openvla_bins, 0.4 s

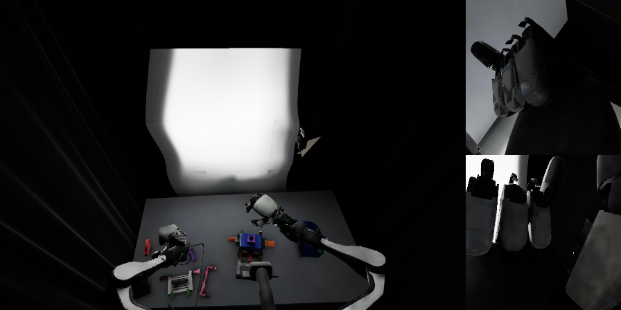R 84 292 1069, -75 50 43, 45 87 -20, 34, tips 30 105 76, 33 44 81, 25 75 10, 40 75 -2, 55 74 -17. L -300 462 1137, 32 51 80, -60 -55 59, 24, tips 35 -99 69, 35 -48 71, 16 -73 11, 31 -72 -3, 44 -72 -18. Camera 1193, -2 -71 -71

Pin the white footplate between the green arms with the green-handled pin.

115 112 146 117 146 168 81 128 128 128 128 128 128 128 128 128 128 128 128 128 128 128 109 141 143 123 111 128 84 128 128 128 128 128 128 128 128 128 128 128 128 128 128 128
